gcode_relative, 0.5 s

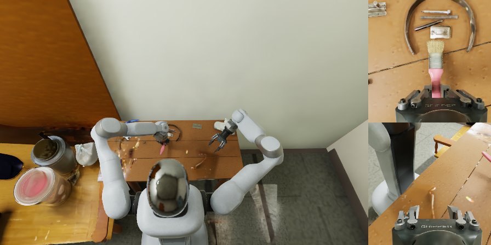R 411 -264 144, -41 57 -71, 81 58 -1, 56. L 496 68 45, 13 -3 -99, -25 -97 -1, 18. Camera -175 -31 1391, 54 -3 -84, -3 -100 2

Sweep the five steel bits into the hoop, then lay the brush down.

T1 G91 G1 X0.0 Y0.0 Z0.0 A0.0 B0.0 C0.0 S56.3
T2 G91 G1 X0.8 Y114.7 Z11.2 A-0.1 B0.0 C-24.7 S0.0
